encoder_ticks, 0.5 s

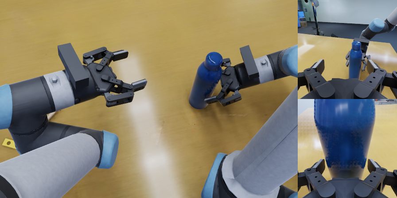R joints -225 -76 131 -93 -43 -150, 406 -213 91, 15 89 -43, 99 -16 -1, 85. L joints -206 -77 139 -220 -138 16, 403 0 284, 24 -94 -25, -97 -24 0, 85. Camera 75 53 772, 44 -12 -89, -26 -97 0
-514,1184,3537,985,1560,347,85,-297,1170,3627,-458,480,2233,85

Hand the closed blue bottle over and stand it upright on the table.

-596,1168,3462,1122,1494,279,85,-297,1170,3627,-458,480,2233,85
